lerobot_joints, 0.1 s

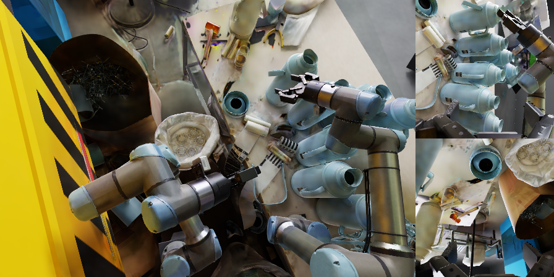R joints 72 -97 98 -128 -57 -36, 612 -218 1015, 65 37 -67, -49 87 0, 87. L joints -72 -163 85 -23 -31 14, 299 26 1116, 17 -85 -50, 9 -49 86, 88. Camera 267 214 1782, 23 -13 -96, -19 -98 9
{"right_j1.pos": 71.9, "right_j2.pos": -97.4, "right_j3.pos": 98.3, "right_j4.pos": -128.3, "right_j5.pos": -56.9, "right_j6.pos": -35.6, "right_grip.pos": 100, "left_j1.pos": -71.9, "left_j2.pos": -162.7, "left_j3.pos": 84.6, "left_j4.pos": -23.5, "left_j5.pos": -31.4, "left_j6.pos": 14.2, "left_grip.pos": 100}

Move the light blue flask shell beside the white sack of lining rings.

{"right_j1.pos": 71.9, "right_j2.pos": -97.4, "right_j3.pos": 98.3, "right_j4.pos": -128.3, "right_j5.pos": -56.9, "right_j6.pos": -35.6, "right_grip.pos": 100, "left_j1.pos": -72.0, "left_j2.pos": -164.0, "left_j3.pos": 85.9, "left_j4.pos": -24.9, "left_j5.pos": -29.9, "left_j6.pos": 13.9, "left_grip.pos": 100}
